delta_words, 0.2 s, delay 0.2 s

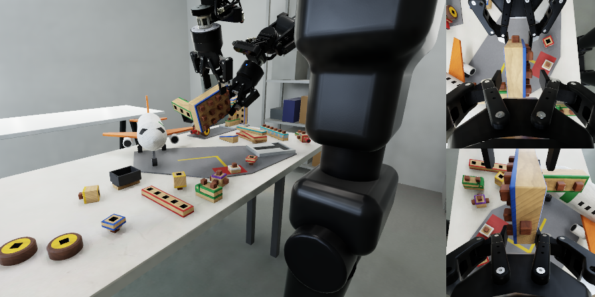R 10 112 780, -55 78 -31, -71 -23 67, 44. L -22 44 721, 12 91 40, 69 21 -70, 61. Camera 296, 0 29 96, 100 0 0

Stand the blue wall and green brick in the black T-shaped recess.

R right 35 down 17 away 17 tipaway 10 ccw 8 tipright 3 close 44 L left 7 up 23 near 8 tipleft 1 open 1
